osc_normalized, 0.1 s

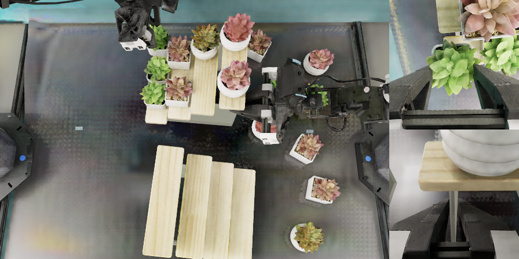R 97 -77 125, 7 92 -38, 100 -7 1, 7. L 266 98 128, -4 -37 -93, -99 12 -1, 43. Camera -166 21 811, 29 -2 -96, 1 -100 2

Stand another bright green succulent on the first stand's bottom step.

[0.000, 0.000, 0.000, 0.000, 0.000, 0.000, 1.00, -0.005, -0.005, -0.018, 0.000, 0.000, 0.000, 1.00]
